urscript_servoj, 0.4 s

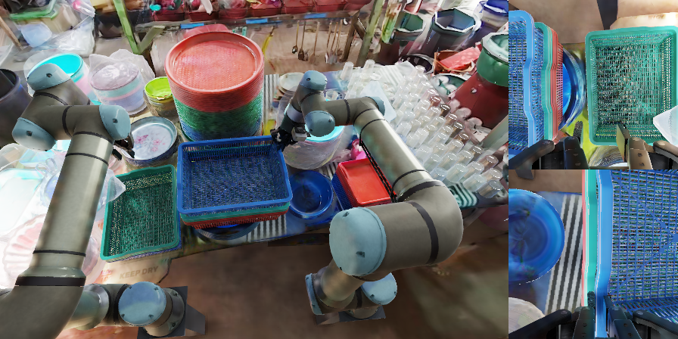R joints 93 -88 97 -100 -75 0, 497 -120 901, 0 28 -96, -7 96 27, 11. L joints 85 -102 92 -82 -100 -8, 412 403 1025, 3 -16 -99, -7 98 -16, 40. Camera -148 14 1702, 57 -3 -82, -7 -100 -2
servoj([1.6158, -1.5294, 1.6917, -1.7530, -1.3037, -0.0069]) # right
rq_move(224) # right
servoj([1.4833, -1.7882, 1.6010, -1.4357, -1.7406, -0.1477]) # left
rq_move(140) # left

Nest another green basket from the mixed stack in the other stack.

servoj([1.6139, -1.5337, 1.6767, -1.7366, -1.3031, -0.0074]) # right
rq_move(255) # right
servoj([1.4833, -1.7886, 1.5994, -1.4353, -1.7412, -0.1477]) # left
rq_move(139) # left
